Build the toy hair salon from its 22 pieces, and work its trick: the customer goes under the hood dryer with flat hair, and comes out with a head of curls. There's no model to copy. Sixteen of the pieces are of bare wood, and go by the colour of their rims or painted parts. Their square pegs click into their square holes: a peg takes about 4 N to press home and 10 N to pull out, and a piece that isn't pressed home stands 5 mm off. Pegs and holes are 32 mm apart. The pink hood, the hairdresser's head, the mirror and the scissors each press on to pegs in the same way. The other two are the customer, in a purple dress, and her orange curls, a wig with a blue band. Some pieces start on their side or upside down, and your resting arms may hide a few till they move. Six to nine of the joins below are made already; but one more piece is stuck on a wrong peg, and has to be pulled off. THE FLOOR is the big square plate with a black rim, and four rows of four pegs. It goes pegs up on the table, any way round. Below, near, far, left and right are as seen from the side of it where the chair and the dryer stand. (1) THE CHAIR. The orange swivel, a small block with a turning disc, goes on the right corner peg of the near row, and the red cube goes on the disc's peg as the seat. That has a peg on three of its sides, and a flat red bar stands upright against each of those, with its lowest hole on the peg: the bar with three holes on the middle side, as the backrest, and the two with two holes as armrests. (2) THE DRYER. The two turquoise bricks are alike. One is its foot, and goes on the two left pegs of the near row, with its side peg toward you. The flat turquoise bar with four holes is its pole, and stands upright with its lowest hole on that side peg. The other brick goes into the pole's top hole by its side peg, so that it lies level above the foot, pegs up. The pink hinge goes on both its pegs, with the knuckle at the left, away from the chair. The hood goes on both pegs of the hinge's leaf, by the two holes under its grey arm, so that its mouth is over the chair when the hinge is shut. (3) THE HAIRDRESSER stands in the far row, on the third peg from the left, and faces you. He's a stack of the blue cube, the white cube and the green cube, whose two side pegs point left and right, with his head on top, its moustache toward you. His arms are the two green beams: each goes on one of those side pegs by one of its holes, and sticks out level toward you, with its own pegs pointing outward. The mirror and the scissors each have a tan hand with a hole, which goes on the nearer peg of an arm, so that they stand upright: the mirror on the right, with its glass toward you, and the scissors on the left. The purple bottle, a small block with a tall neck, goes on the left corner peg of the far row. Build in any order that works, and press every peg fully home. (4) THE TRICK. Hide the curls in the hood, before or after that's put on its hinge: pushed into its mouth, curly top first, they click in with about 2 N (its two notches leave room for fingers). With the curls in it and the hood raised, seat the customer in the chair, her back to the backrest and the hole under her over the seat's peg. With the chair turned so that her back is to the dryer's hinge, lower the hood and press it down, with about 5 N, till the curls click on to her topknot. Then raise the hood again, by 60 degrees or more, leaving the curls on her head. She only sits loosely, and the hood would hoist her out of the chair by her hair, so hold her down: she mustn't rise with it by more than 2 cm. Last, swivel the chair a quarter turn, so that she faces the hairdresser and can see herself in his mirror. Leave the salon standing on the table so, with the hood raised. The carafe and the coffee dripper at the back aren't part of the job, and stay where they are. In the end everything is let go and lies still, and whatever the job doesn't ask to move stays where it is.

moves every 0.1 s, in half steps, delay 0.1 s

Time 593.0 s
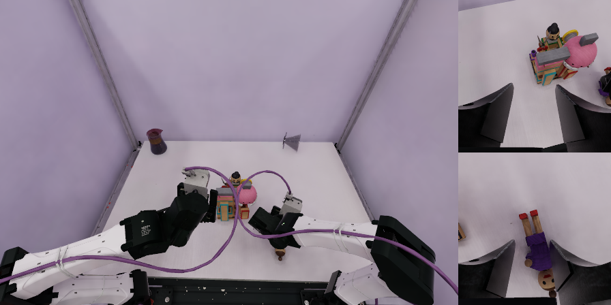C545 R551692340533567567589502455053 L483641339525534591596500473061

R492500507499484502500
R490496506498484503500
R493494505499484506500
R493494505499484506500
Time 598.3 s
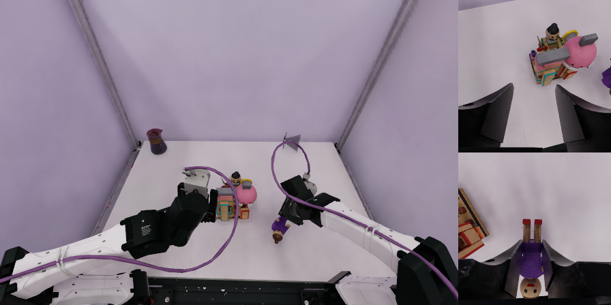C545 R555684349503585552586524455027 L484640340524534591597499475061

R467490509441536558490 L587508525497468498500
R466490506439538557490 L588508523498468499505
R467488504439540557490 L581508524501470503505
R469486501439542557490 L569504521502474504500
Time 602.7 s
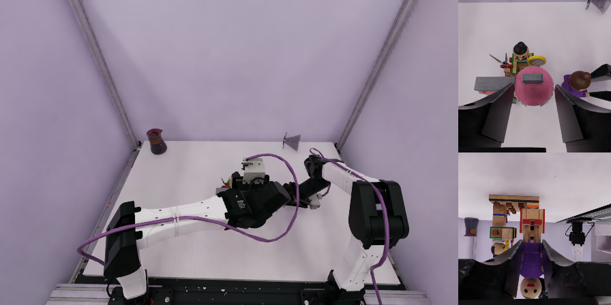C545 R547680359439579497507501400027 L517646354501534594600500499059

R499496502 L503508523
L504508521
L505510515
L506514513497502501500
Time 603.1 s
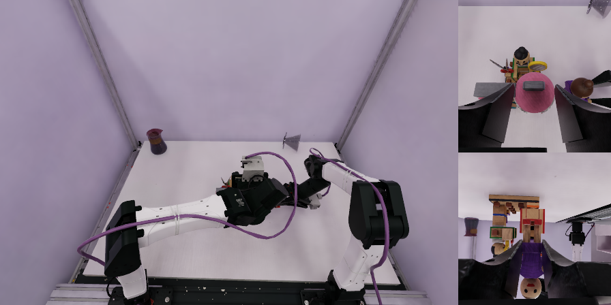C545 R547680359439579497507501400027 L516646357500532595600500500059

L505518512
L506518510496502502500
L504520509
L505520507495502501500
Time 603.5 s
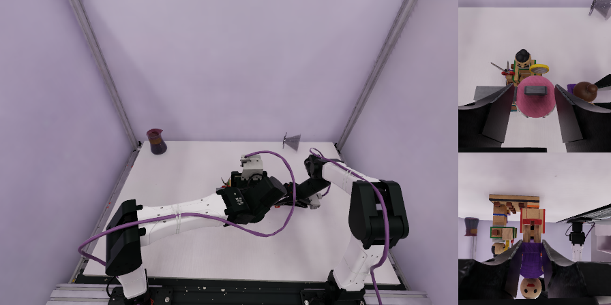C545 R547680359439579497506502400027 L516647359499531595600501501059

L506516506
L507514504
L508512502
L509510501
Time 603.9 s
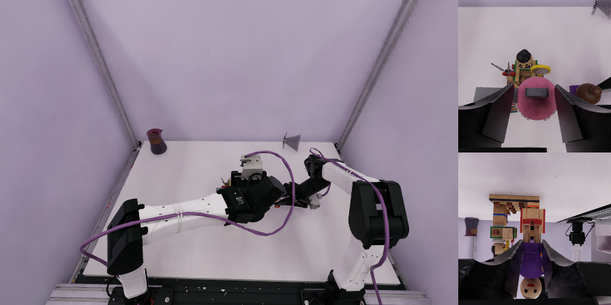C545 R547680359439579497506502400027 L515648360498532595600502502059

L509510501
L509510501
L509510501
L509510501
L507506500
L505502499
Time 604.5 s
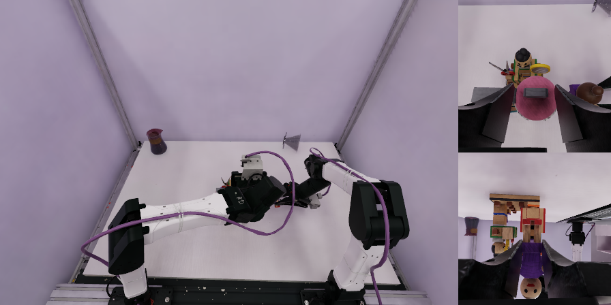C545 R547679359439579498506502400027 L516650360498533594600502501059

L504498498
L503498499
L503498499
L503496499
L503498499
L503496499
L503496499
L503496499
L503496499
L503496499
L503496499
L503496499
L503496499
L501496498
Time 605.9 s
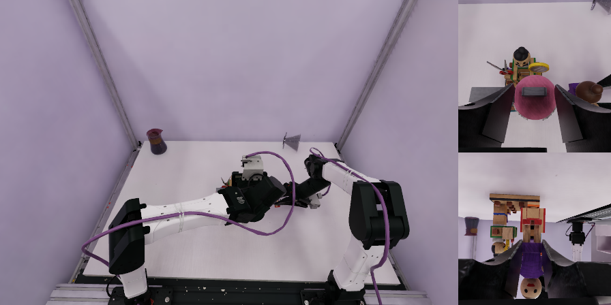C545 R547679359439579498506502400027 L516650360499534594600502500059

hold
hold
hold
L500500500499500502460
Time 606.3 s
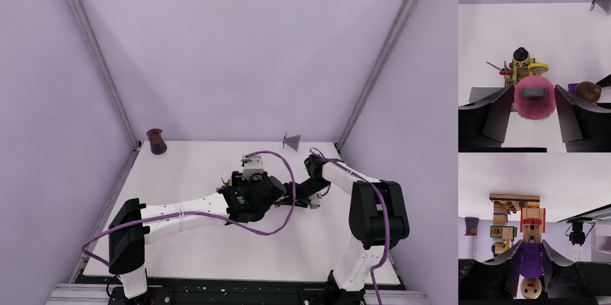C545 R547679359439579498506502400027 L516650360499534594600502500059

L500500500500500500460
L500500500500500500460
L500500500502500501468
L500500500502500501468
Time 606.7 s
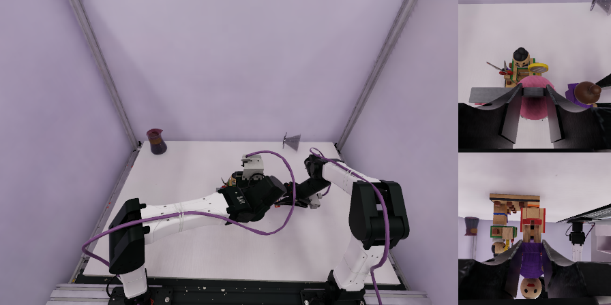C545 R547679359439579498506502400027 L516649360499534594600502500033

L500500500500500500468
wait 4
L505488499500502484490
L513478501501504466490
L505466499501504454490
L498456499501504443490
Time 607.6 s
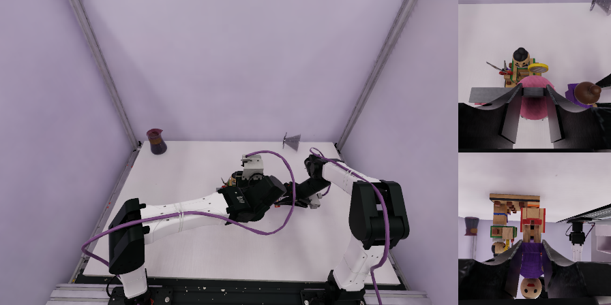C545 R547679359439579498506502400027 L516649360500534594600500500033

L494448499500504436490
L492446498499504433490
L493450496501504434490
L491450495500504436490
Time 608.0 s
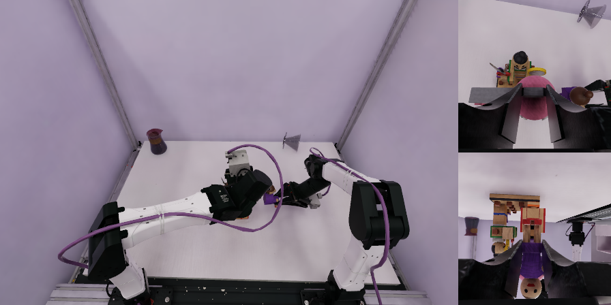C545 R547679359439579498506502400027 L512644361507533594598480500033

L490452494500506436490
L489454496500506436490
L485456494502506436490
L485458494501506438490
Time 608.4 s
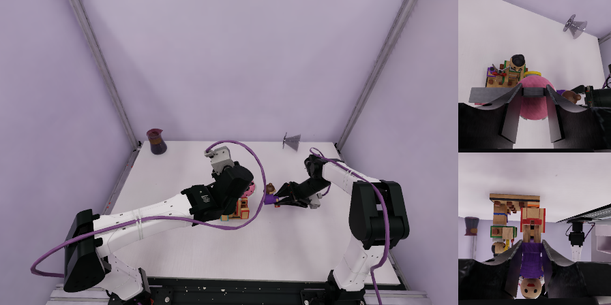C545 R547679359439579498506502400027 L508640361514531594591458501033

L485460494503506439490
L483462493502506441490
L483464493503506442490
L482466494502506444490
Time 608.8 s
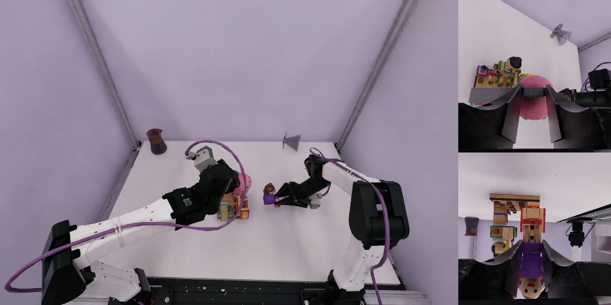C545 R547679359439579498506502400027 L502636361520528594580440501033

L482468494502506444490
L482470494501506445490
L482470492503508446490
L483472490503508446490
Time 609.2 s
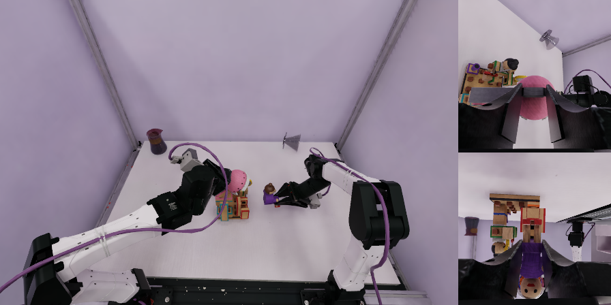C545 R547679359439579498506502400027 L497634361524524594567425501033

L483472490505508447490
L484474491504508449490
L484474491506508450490
L484476491506508450490
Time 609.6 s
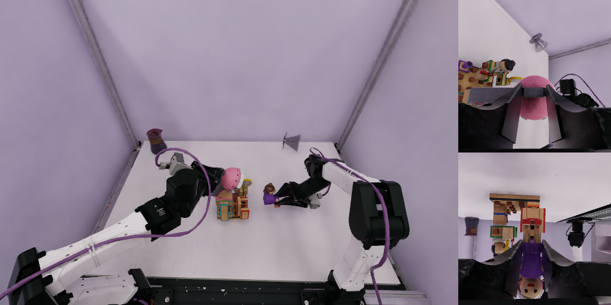C545 R547679359439579498506502400027 L492634361528519594552414502033

L483478490506508450490
L482478492506508453490
L482480492505508455490
L483480490507508456490
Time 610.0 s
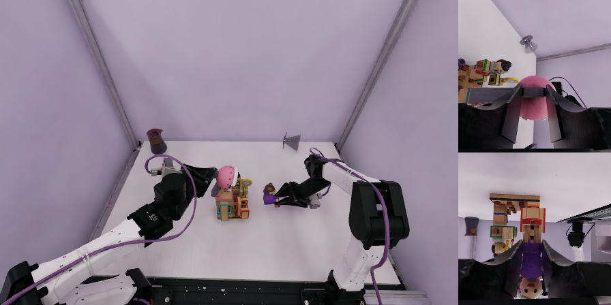C545 R547679359439579498506502400027 L487634361530514594536407502033

L480488491507506460490
L479494493507506465490
L481498493504504472490
L484504495504502481490
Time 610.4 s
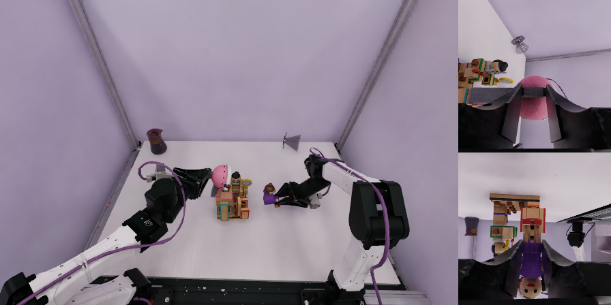C545 R547679359439579498506502400027 L482635361531509595522402502033

L492502493503502488490
L497500494503502490490
L500500493504504493490
L500500493503504495490
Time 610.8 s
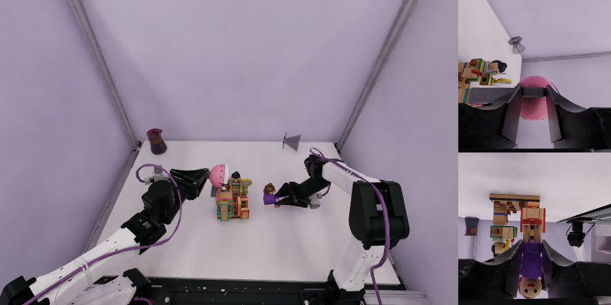C545 R547679359439579498506502400027 L481635361531508595518402502033

L500498493503504495490
L500498493503504495490
L500498493505502496490
L500498493505502496490
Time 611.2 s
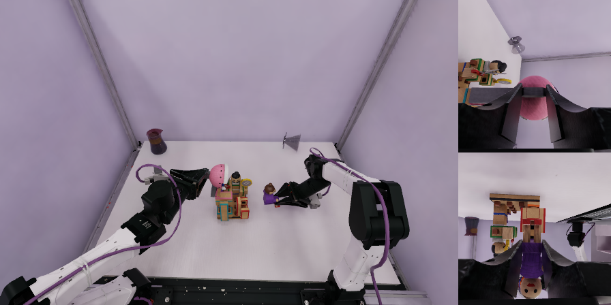C545 R547679359439579498506502400027 L481635361531508595517402502033

L500498493505502496490
L500498493503502495490
L500498493503502495490
L500498493503502495490
L500498493505502496490
L500498493505502496490
L501498494
L501498494
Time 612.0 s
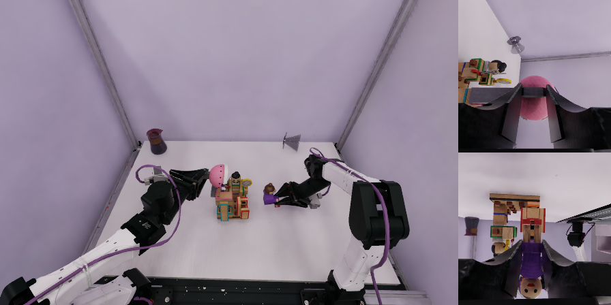C545 R547679359439579498506502400027 L480635361532507595517401502033

L501498494
L501498494
L503498495
L503498495
L502498497
L502498497
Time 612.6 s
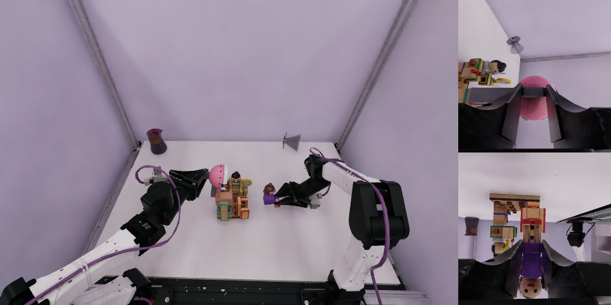C545 R547679359439579498506502400027 L480635361532506595516401501033

L502498497
L502498497
L502498497
L502498497
L504498498
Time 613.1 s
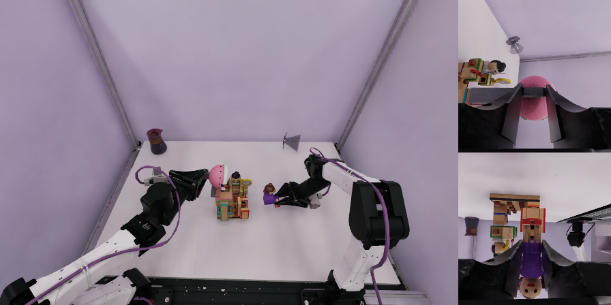C545 R547679359439579498506502400027 L480635361532506595516401501033

L504498498
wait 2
R488500505500502500490
R475498511500506500490 L504498498
R459496511
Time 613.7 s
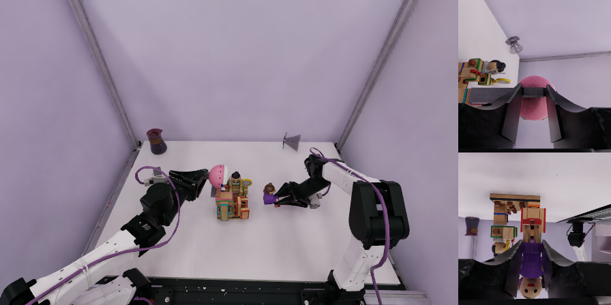C545 R547679359439579498506502400027 L480635360532505595515401501033

R445496508499502502490
R436496503
R438496504500500500490
R440498505502500501490
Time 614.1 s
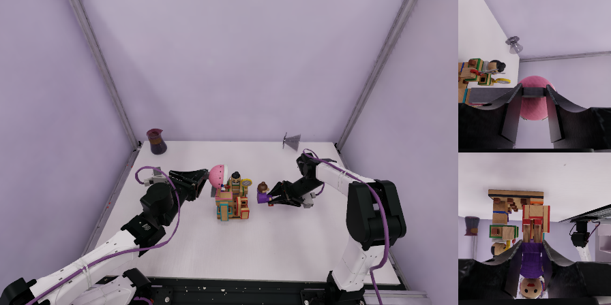C545 R540679360439579498505502400027 L480635360532505595515401501033

R447498504
R459500504
R467504502500500500490
R473506498
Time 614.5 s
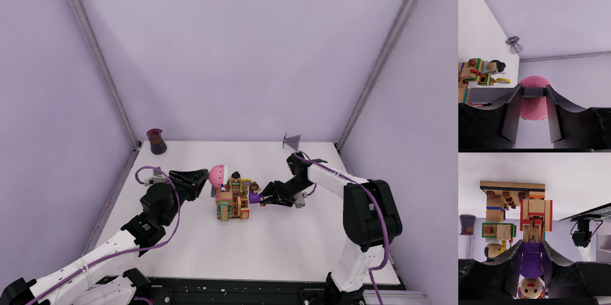C545 R533679360438579498506502400027 L480635360532505595515401501033

R475508495
R475510495
R481510493
R483512490499496497490
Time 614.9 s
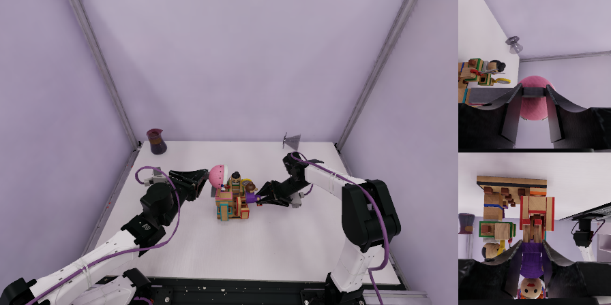C545 R529678360438578498506502400027 L480635360532505595515401501033

R484514488
R485516487498496496490
R486516488
R492516491
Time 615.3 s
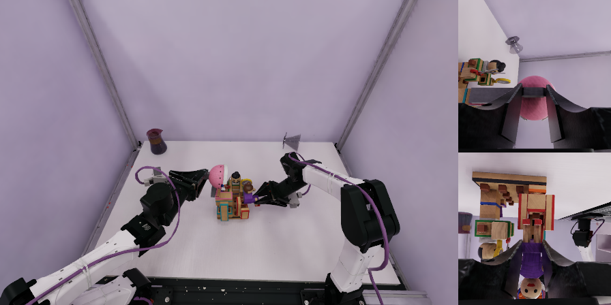C545 R527678359438578497507503400027 L480635360532505595515401501033

R495516493
R498516492
R498516492
R498516492
R498516492
R498516492
R498516492
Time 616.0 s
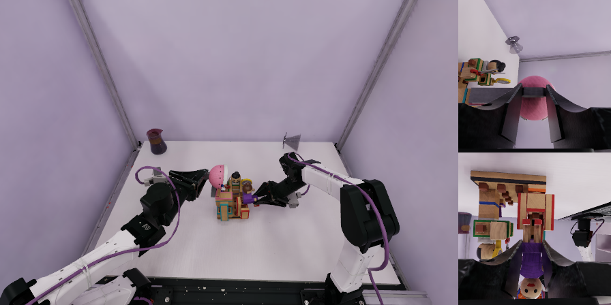C545 R527678359438578497508503400027 L480635360532505595515401501033

R500514493
R499510497
R500508500
R501506498
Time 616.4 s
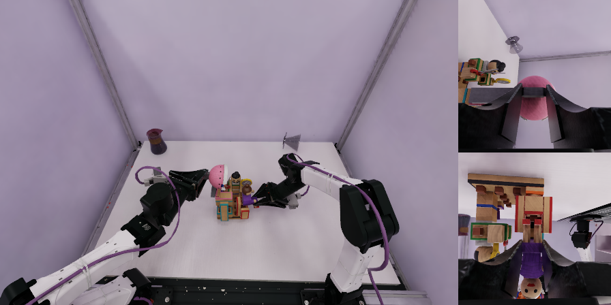C545 R526680358439579497508502400027 L480635360532505595515401500033

R501506498
R501506498
R501506498
R499506497
R501506498
R501506498
R499506497
R499506497
R499506497
R501506498
R501506498
R501506498
R499510497
R501514498496500500490
R501516498
R501518498494500499490
R501520498494500499490
R501522498492500498490
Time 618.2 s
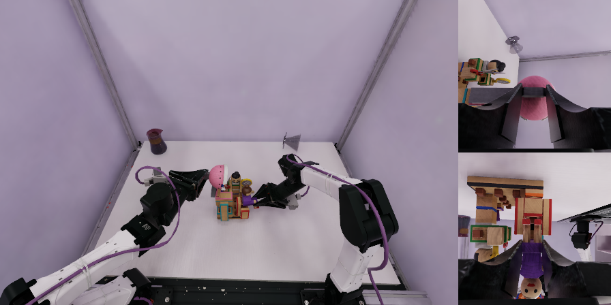C545 R527681358439579496508501400027 L480635360532505595515401500033

R501520498492500498490
R501520498492500498490
R501518498494500499490
R501516498494500499490
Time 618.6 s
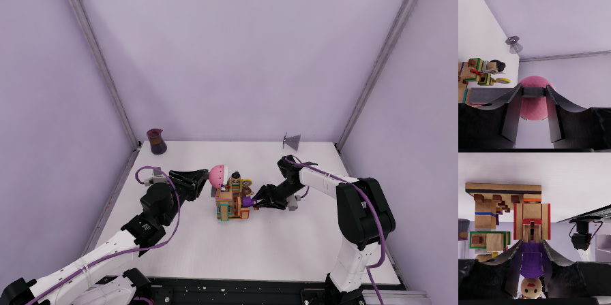C545 R527683358439579494508499400027 L480635360532505595515401500033

R501512498
R501512498
R501510498
R501508498
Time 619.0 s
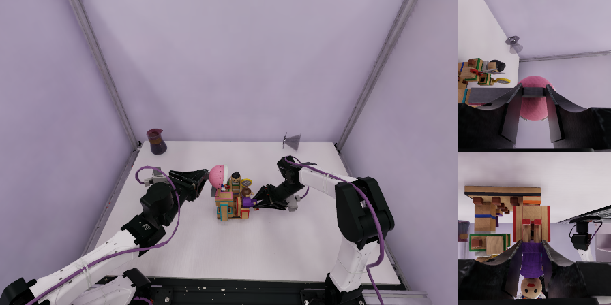C545 R527683358440580494508498400027 L480635360532505595515401500033

R501508498
R501508498
R501508498
R501508498
R501508498
R501506498
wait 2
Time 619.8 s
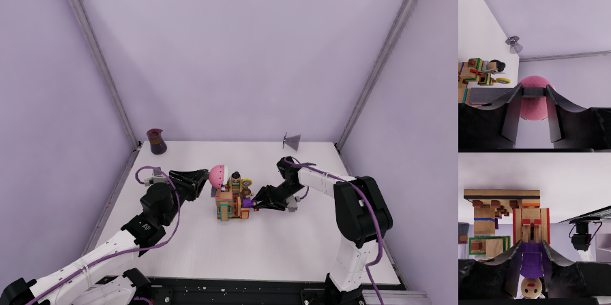C545 R527685358440580493508497400027 L480635360532505595515401500033

hold
R498502503505502503490
R493504508513502505490
R492504507513502505490
R489498507511502504490
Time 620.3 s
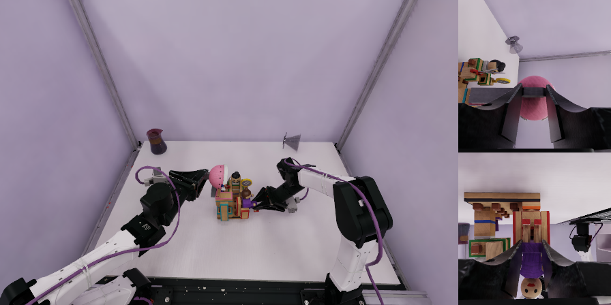C545 R527687358440579494507498400027 L480635360532505595515401500033

R486490508510500503490
R485490505510498503490
R489492503508498502490
R494496503506500501490
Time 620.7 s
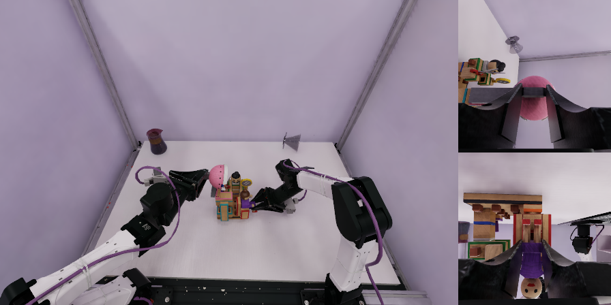C545 R525687358439579495508500400027 L480635360532505595515401500033

R496498502
R496500502
R496502502
R497504505
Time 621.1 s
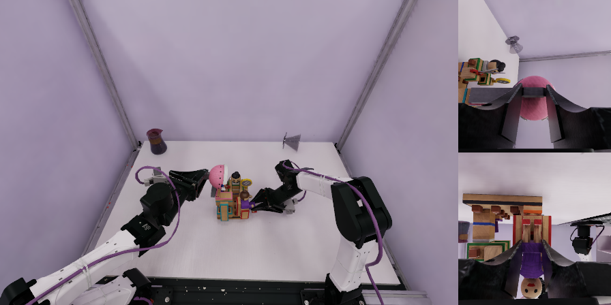C545 R525688358439579496507501400027 L480635360532505595515401500033

R497506505
R498508503
R498510503
R498512503
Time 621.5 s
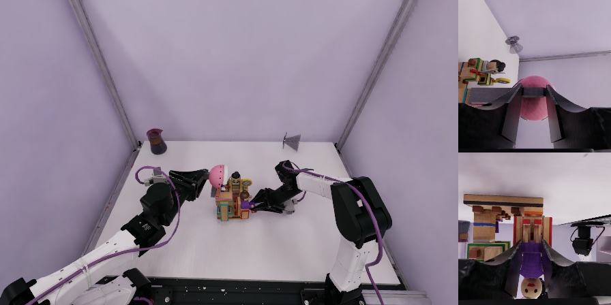C545 R525689358438579497507502400027 L480635360532505595515401500033

R499514502
R499514497500500500490
R499510497
R500506500
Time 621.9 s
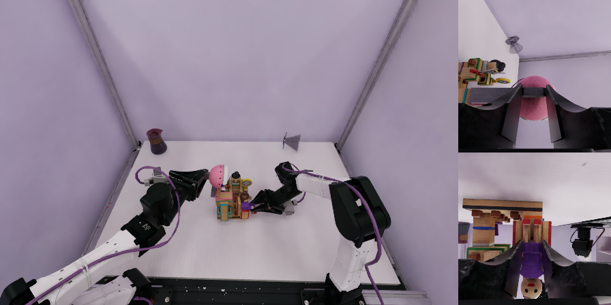C545 R525690358438579497507502400027 L480635360532505595515401500033

R500504500
R500504500
R500504500
R500504500
R500504500
R500504500
R500504500
R500504500 L499510502496496514490
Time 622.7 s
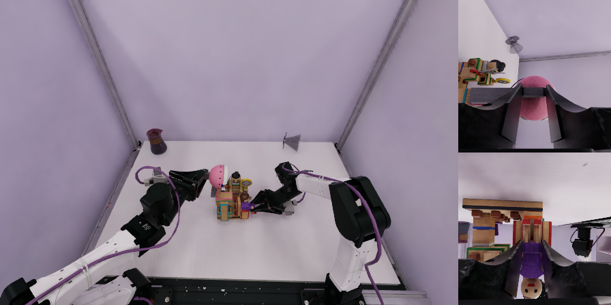C545 R525690358438578497507502400027 L480635360532505595515401500033

L498520503496492528490
L506516506497492537490
L510516506496492544490
L516516509494492547490
